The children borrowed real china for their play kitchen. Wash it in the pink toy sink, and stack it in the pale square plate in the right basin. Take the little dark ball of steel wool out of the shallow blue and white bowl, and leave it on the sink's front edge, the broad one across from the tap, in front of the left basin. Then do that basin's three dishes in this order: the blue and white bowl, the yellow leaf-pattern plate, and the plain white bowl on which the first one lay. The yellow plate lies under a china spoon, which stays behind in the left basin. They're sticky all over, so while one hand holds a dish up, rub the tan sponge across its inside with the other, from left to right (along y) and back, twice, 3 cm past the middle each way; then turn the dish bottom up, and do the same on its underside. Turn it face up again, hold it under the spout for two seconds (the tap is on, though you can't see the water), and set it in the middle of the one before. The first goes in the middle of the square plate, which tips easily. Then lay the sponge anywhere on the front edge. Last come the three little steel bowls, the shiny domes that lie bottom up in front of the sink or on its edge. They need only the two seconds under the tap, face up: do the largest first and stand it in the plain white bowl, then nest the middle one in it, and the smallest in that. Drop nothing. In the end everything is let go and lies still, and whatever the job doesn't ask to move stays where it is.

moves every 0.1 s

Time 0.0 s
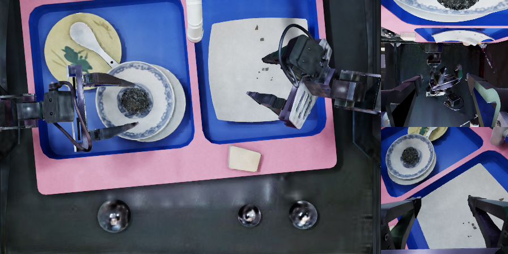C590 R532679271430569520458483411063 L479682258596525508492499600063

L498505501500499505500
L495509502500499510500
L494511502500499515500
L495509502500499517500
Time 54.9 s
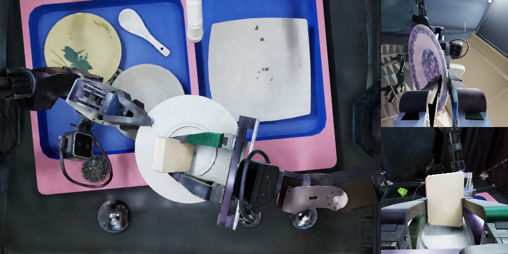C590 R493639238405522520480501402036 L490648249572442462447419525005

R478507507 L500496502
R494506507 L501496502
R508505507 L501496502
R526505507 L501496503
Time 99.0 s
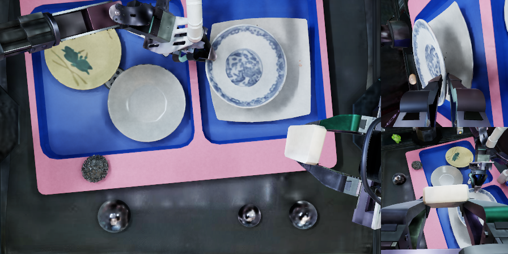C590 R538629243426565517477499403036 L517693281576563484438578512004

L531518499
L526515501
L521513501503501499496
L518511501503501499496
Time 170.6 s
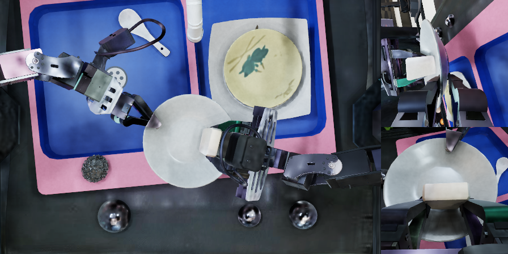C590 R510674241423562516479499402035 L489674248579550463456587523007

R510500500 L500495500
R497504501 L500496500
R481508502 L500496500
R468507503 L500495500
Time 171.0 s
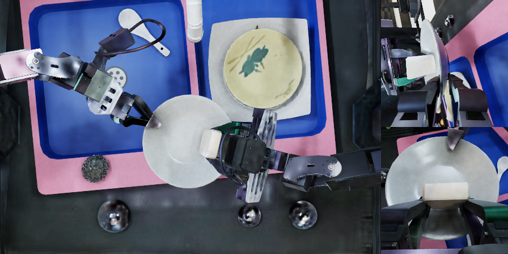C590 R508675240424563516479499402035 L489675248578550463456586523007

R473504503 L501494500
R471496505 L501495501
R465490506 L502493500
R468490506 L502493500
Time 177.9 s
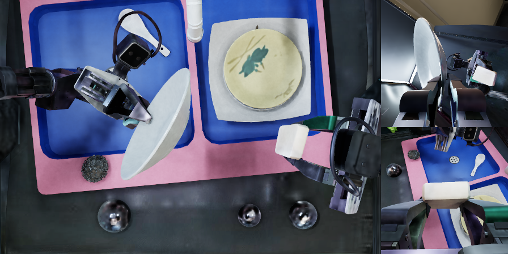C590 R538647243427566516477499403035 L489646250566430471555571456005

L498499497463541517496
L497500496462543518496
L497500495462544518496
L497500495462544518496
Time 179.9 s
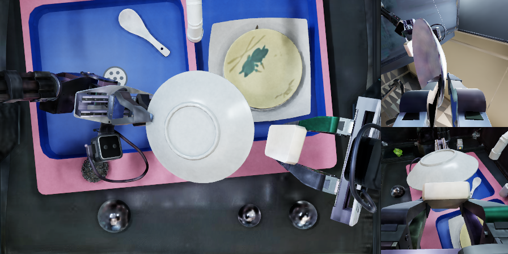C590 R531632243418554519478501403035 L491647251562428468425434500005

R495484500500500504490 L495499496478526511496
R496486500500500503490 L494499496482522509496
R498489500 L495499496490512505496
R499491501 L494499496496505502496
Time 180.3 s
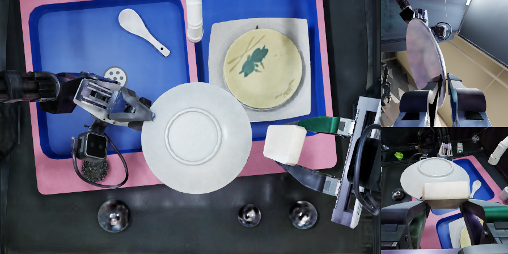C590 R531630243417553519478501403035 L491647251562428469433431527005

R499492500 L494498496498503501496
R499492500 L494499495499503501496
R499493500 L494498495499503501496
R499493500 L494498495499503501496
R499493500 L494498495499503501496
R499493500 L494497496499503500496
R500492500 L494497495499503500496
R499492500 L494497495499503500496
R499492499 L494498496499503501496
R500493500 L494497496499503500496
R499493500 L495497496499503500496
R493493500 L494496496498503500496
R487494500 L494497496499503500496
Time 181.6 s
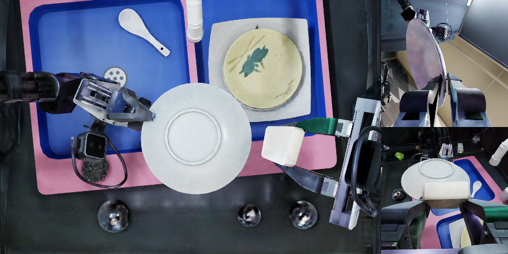C590 R530629242417553519478501402035 L491647251562428469434430527005

R474493502499501500490 L494496496
R464494503498502499490 L494497496
R468493503 L494497496
R467493503498501500490 L494497496
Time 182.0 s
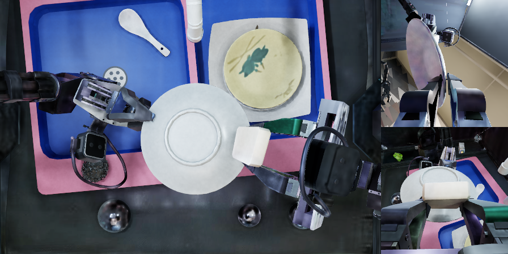C590 R519630242419555519478501403035 L491647251562428468434430528005

R463493502 L495497497
R460492503498500500490 L494497496
R460492504498501500490 L494497496
R459494504497501500490 L495497497
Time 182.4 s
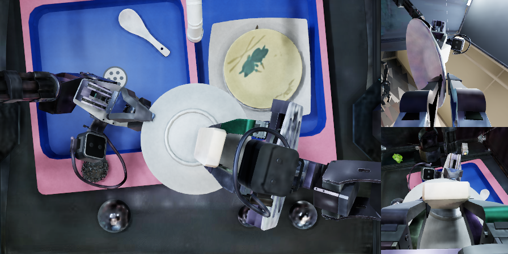C590 R505632242421558519478502402035 L491647251562428468434430528005

R464492503497501500490 L495497496
R468498503 L495497497
R471502504 L495498497
R478512503 L495498497
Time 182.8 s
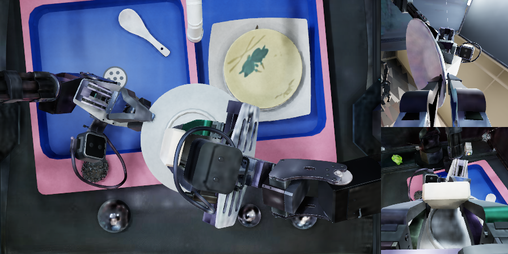C590 R493635241422560518478501402035 L491647251562428468434430528005

R486516504 L495498497
R492518503 L495497497
R496520504 L495497497
R500515504 L495496497
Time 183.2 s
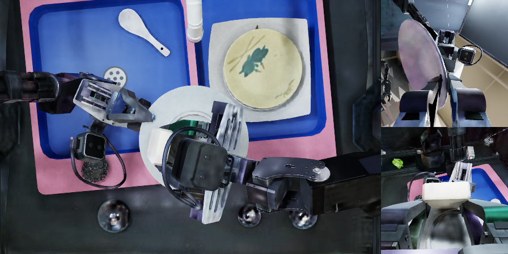C590 R490639241419556518479500402035 L491648251562429468434430528005

R502510504498502498490 L495495497
R510507503498502497490 L495494498
R517506503498502497490 L495495498
R531504504498502497490 L495494498
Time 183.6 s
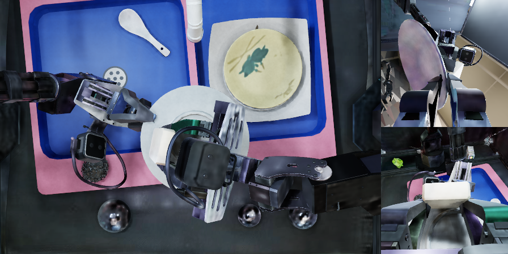C590 R490639242419556518479501402035 L491648251564430468435429527005

R543503503498502498490 L494494497498502498496
R540502502498502498490 L492492496498503497496
R542506500498502497490 L491492495499504497496
R542506498499501497490 L492493496499503498496
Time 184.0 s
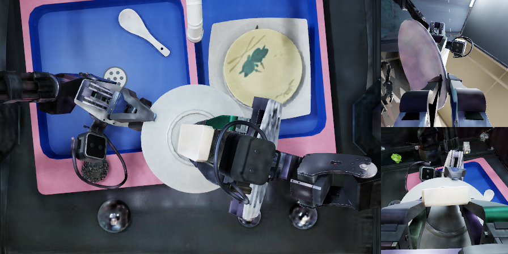C590 R504639243420557518478500402035 L491648251564430469435429527005

R531506498 L493493497499503498496
R523507498 L493493497499502498496
R520509499 L493493497499503498496
R509507499 L493493497499502498496
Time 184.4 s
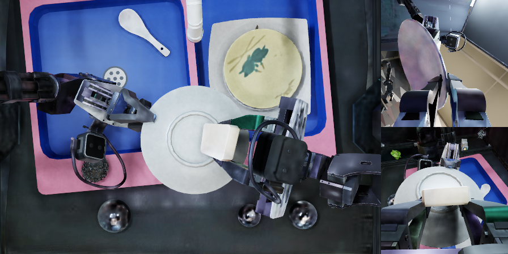C590 R511639243420557518478500403035 L491649251564430468436429528005

R497503498 L493492497499502497496
R481503499 L493492497499502497496
R468504499 L494491498499502497496
R474505502 L494492500499501497496
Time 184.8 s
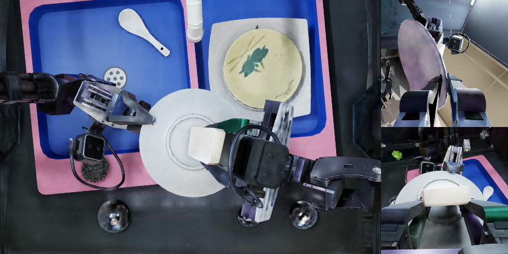C590 R505639242420557518478500402035 L491649250563430467436429529005

R472506503 L495493501
R466506503 L495492502
R469507503 L496493502
R475510503 L497493502
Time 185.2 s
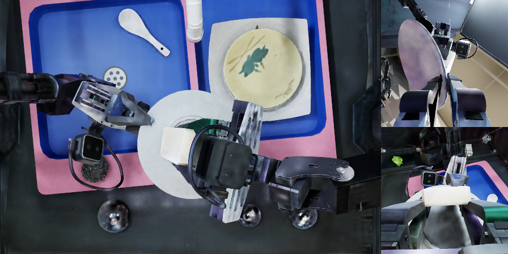C590 R495638242419556518478500402035 L490648250562429467436429529005

R477510503 L497494503
R492511503498501498490 L497494502
R508507502 L497494501
R527505501 L497494501
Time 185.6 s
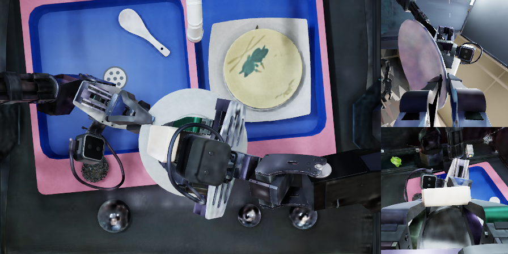C590 R491641242420557518479501402035 L491648250563430468436429529005

R540503500 L496493501
R537504499498501498490 L494491500499501497496
R540508496498501497490 L493491499499502497496
R542510497499501497490 L493491499499502497496
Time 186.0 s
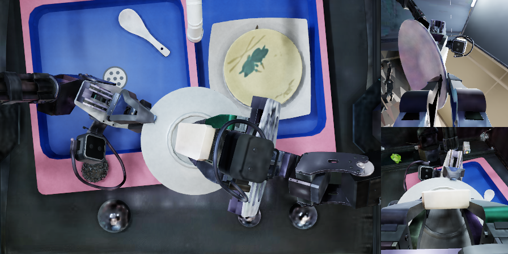C590 R504640243419556518478500402035 L491649251564430469436428528005

R531508497 L493491499499502497496
R523510499499501497490 L493491499499502496496
R520511499 L493491499499502496496
R510509499499501497490 L493491499499502497496
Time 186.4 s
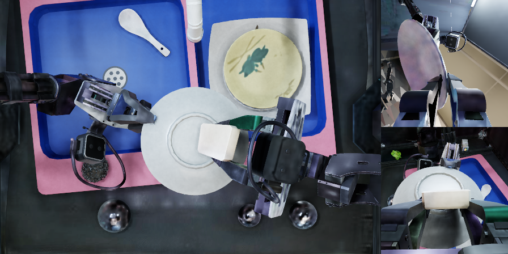C590 R510640243419556518478500402035 L491649250564430468436428528005

R498505499498501497490 L493491499499502496496
R481505499498501497490 L493491500499501497496
R468504501 L493491500499501497495
R474506502 L495492500499501497495
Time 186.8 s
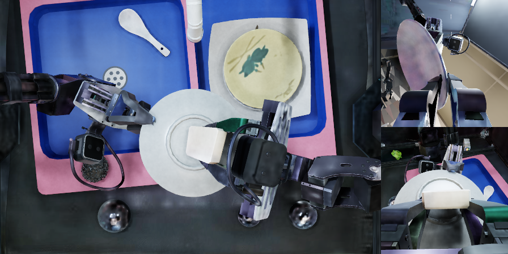C590 R505640242420557518478500402035 L491649250564430468436429529005

R471504502 L495491501499501497495
R465504502 L495491501499500497495
R469505504 L496491502499500497495
R475508504 L496492502
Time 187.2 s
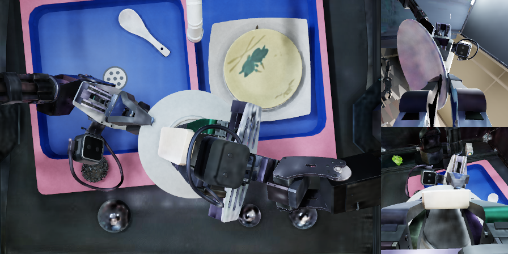C590 R495640242420557518478500402035 L490649250563430467436429529005

R478508503 L496492502
R487507503 L496492502
R495503502 L496492501
R503486501 L496492501
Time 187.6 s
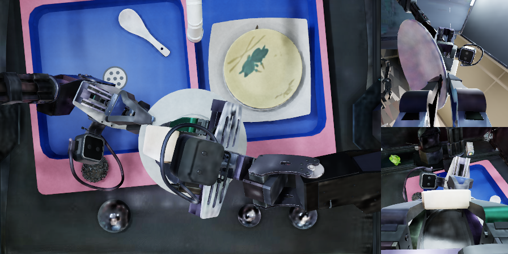C590 R490642242421558518478501402035 L491649250563430468436429529005

R506474501 L496493502
R519469501 L496492500
R531467500498500501490 L496493499
R534467498 L496493499
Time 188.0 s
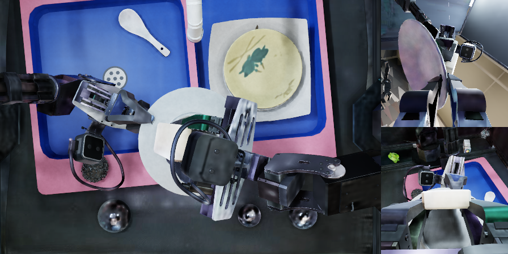C590 R496636243423561519477501403035 L490648250563429469435430529005

R539477497498500501490 L496492500
R542485498498500500490 L497494500
R546489498498500499490 L497494500
R534490499 L497495500
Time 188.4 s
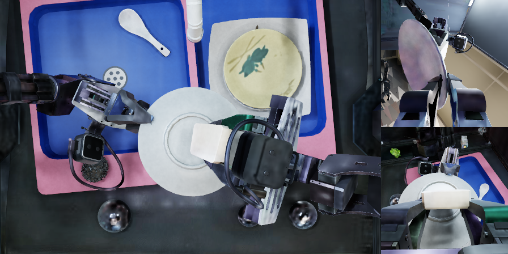C590 R509633243424562518477501403035 L490648250563429469435430529005

R534491498 L497495500
R538493499498500499490 L497495499
R544491499 L497495499
R532493499 L497495500
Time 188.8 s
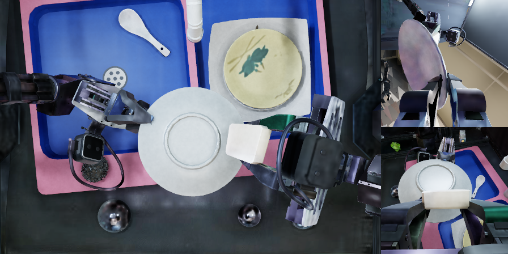C590 R521631243425564518477500403035 L490648250563429469435430529005

R528494499499500500490 L497495500
R527496500 L497495500
R527496500499500499490 L497494499
R524495499 L497495499
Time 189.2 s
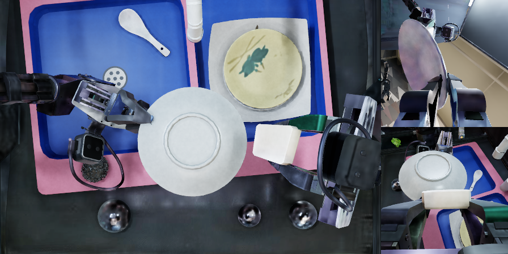C590 R529630243426565517478501403035 L490648250563429469435430529005

R519497500 L497495499
R515498499 L497495499
R510498500 L497495500
R509498500 L497495500
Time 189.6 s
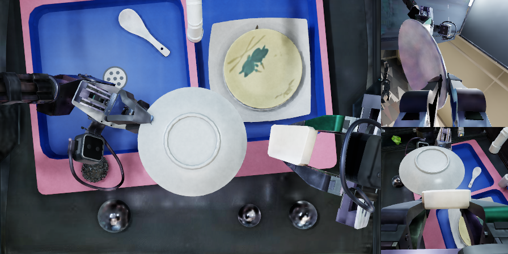C590 R534630243426565517478501402035 L490648250563429469435430529005

R509498500499501499490 L497495500
R510498499 L497495499
R510498499 L497495500
R510497500 L497495500
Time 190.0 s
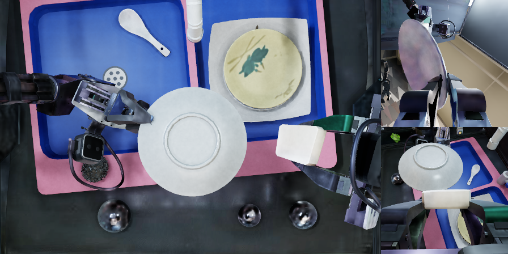C590 R536630243427566517477501403035 L490648250563429469435430529005

R507498500 L497494500
R504499500 L497495499
R502499500 L497495500
R502499500 L497495499
R502499500 L497495499
L497495499
L497495499
L497495500
L497495499
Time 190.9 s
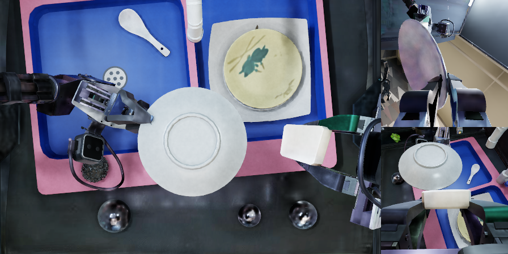C590 R538629243427566517477500403035 L490648250563429469435430529005

L497495500
L497495499
L498496500
L498497500
L498497500
L498497500
L498497499
L498497499
L498497500
L498497499
L498498499
L498497500
L499498500
L498497500
L498497500
L498498499
L498497500
L498497500
L498498499
L498498500
L498497499
L498498499
L498498499
L498498499514485492496
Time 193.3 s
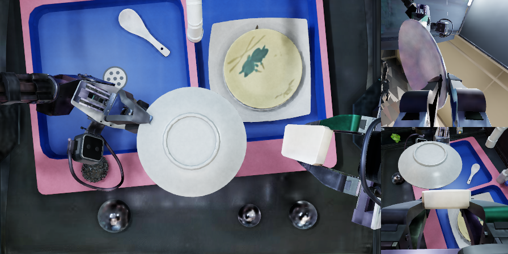C590 R538629243426566517477500403035 L490647250562428468433430525005

L498497500528469485496
L499497500536461481496
L499499500537459481496
L499500500538459481496
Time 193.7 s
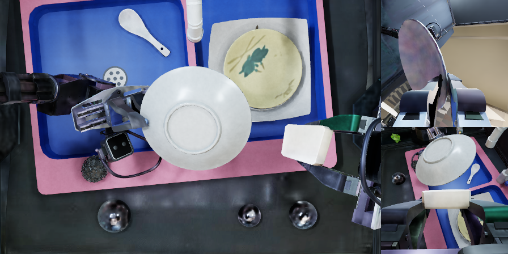C590 R538629243426566517477500403035 L489646250562429467423451460005

L500500500538459481496
L500501500537458481496
L500501502537458481496
L501503502537458482496
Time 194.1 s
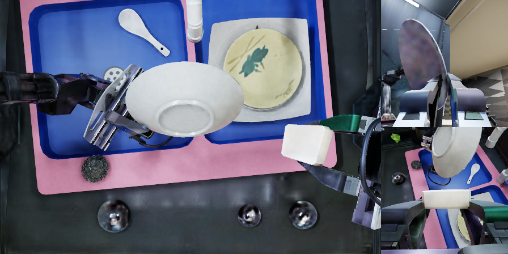C590 R538629243426566517477500403035 L488645249563430467448493415005

L501502503538457481496
L500502503538457481496
L500502503538457481496
L500501502538457481496
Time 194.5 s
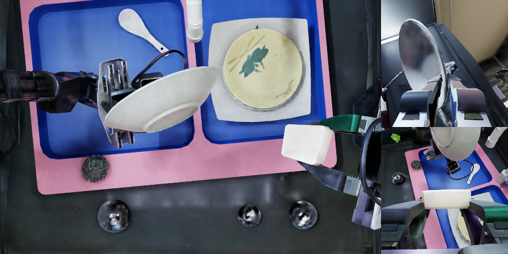C590 R538629243426566517477500403035 L488646249564430469512549414005

L500502502538457481496
L500501501538457481496
L499500502538457481496
L499504503527474493496
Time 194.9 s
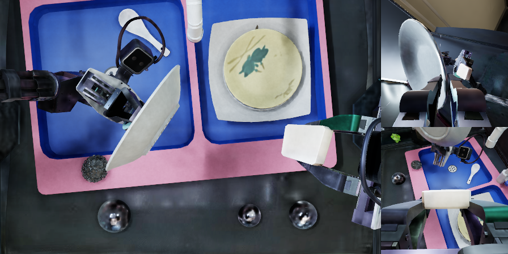C590 R538629243426566517477500403035 L489647248565430470560571463005

L499508506514488506496
L499513509508495515496
L499515510509496518496
L499518509509497520496
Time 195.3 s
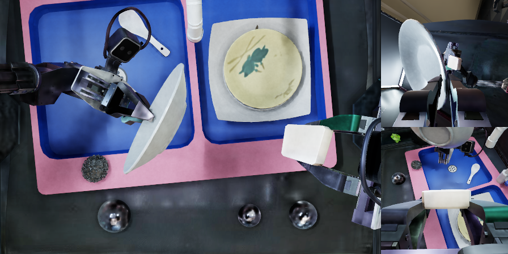C590 R538629243426566517477500403035 L490651251578445468549584477005

L498518509508497521496
L498519509508497521496
L498520509508497521496
L498520509509497521496
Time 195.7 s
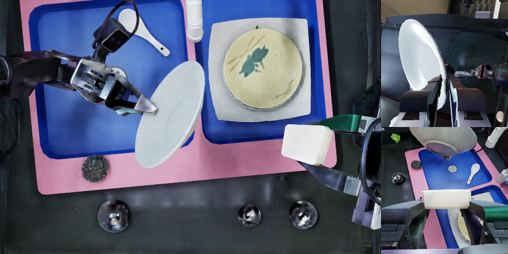C590 R538629243426566517477500403035 L490656254589470467527595486005

L498520510509496521496
L498520510509496521496
L498519511508497521496
L498518514509497521496
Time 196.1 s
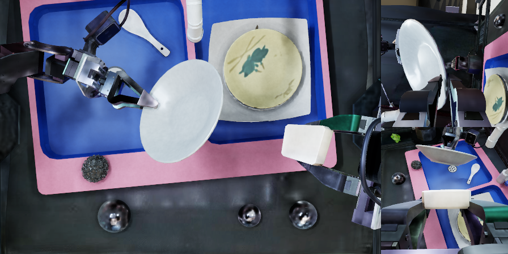C590 R538629243426566517477500403035 L490663257595497468501600494005

L500515518509497520496
L502510523510497519496
L502508526510497519496
L502506529511497519496
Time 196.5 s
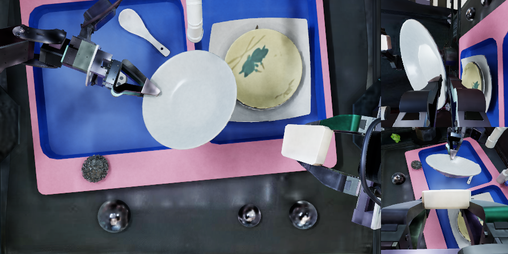C590 R538629243426566517477500403035 L490668263593524471475597501005

L502504532511497518496
L502502536512497519496
L502500536512497518496
L502497528510498511496
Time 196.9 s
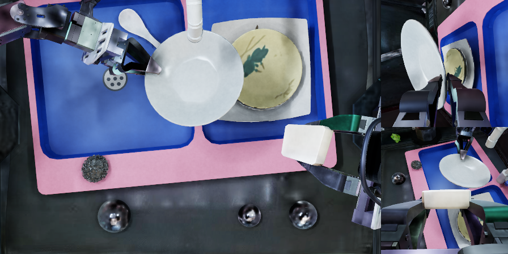C590 R538629243426566517477500403035 L490669272585548477453588508005

L502498524508499509496
L502499523507499509496
L502501523507499509496
L502502521506499508496
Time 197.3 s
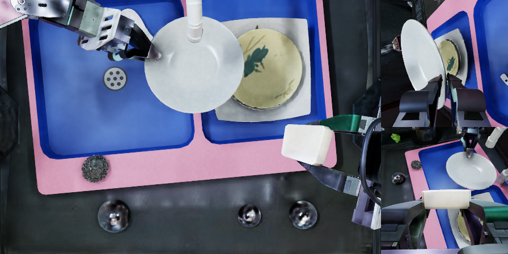C590 R538629243426566517477500403035 L490669277580557480444582512005

L503502517504499506496
L503501516504499505496
L503502515503498505496
L503501515504498505496
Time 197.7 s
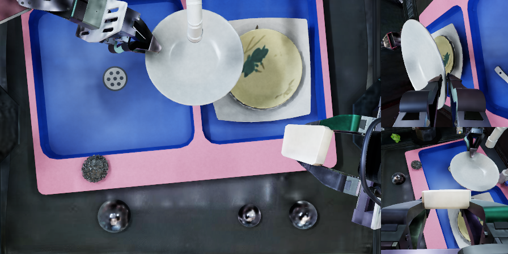C590 R538629243426566517477500403035 L490669281575564483437577514005

L503502516504499505496
L503500514503499503496
L503501511
L503500509
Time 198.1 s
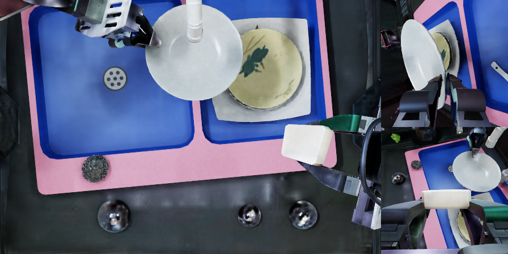C590 R538629243426566517477500403035 L490669283572568484434574515005

L503500507
L503501507
L503500507
L503500507
L503500507
L503500508
L503501507
L503500507
L503500508
L503500508
L503500507
L503500507
L503501507
L503500507
L503501507
L503500507
L503500508
L503501507
L503500507
L503501507
L503500507
L503500507
L503500508
L503500507
L503500508
L503500508
L503500507
L503501507
L503501507
R502507499499499496490 L508504506
R504513498499498491490 L513508505502499501496
R506520498499497486490 L524515502
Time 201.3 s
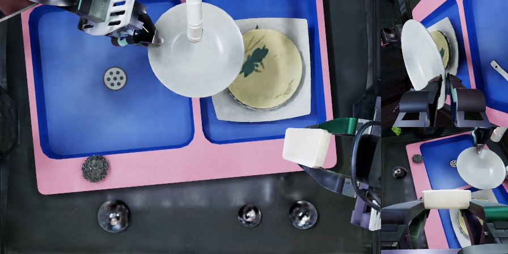C590 R539633241431571515480501402035 L491671284571568485433573514005

R506522499499498484490 L533520497502500502496
R505517499498498487490 L531519495
R505514498498498488490 L532518495502500501496
R506515498498498487490 L534521497503500501496
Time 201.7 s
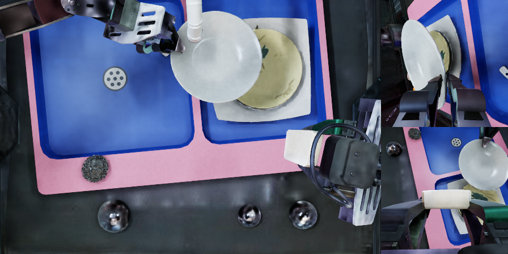C590 R541641241444582513483504401035 L501679282569571485431571514005

R506515498498498487490 L536523497503500502496
R506517498498498486490 L538522496503500501496
R506518497498498486490 L539521497503500501496
R505515497498498487490 L535518497
